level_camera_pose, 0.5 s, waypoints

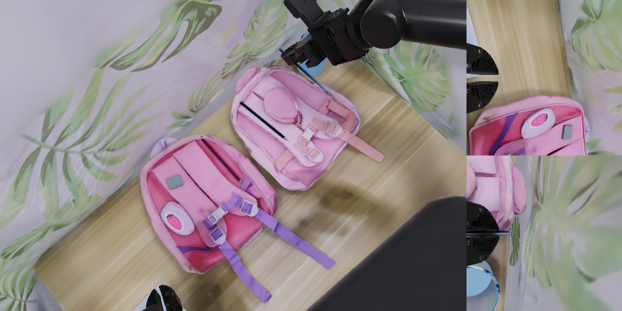R 138 869 527, -34 87 35, 68 -2 73, 5. L -151 862 -40, -34 75 57, 86 0 51, 8. Camera 987, 0 96 29, 100 0 0
R534717382466587535568498573005 L462715240466575557586500551008

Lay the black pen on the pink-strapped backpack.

R531732377470592526565500576000 L462716240466575557586500551008
